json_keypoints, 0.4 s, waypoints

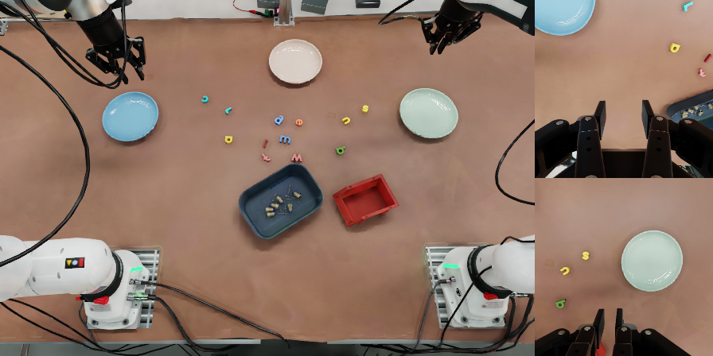R 533 -373 349, -6 -5 -100, -6 -100 6, 17. L 463 404 352, -23 -13 -96, 17 -98 9, 40. Camera -50 57 1034, 33 1 -94, -1 -100 -2
{"right": {"points": [539.3, -366.7, 469.1, 533.7, -354.6, 348.4, 531.5, -391.2, 350.5]}, "left": {"points": [491.5, 419.7, 467.6, 468.4, 374.4, 354.8, 458.3, 433.3, 349.2]}}

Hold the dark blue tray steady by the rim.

{"right": {"points": [448.1, -232.0, 414.6, 446.5, -216.1, 294.2, 442.2, -253.1, 295.1]}, "left": {"points": [395.8, 336.0, 406.7, 358.2, 278.2, 304.0, 340.8, 334.6, 296.0]}}
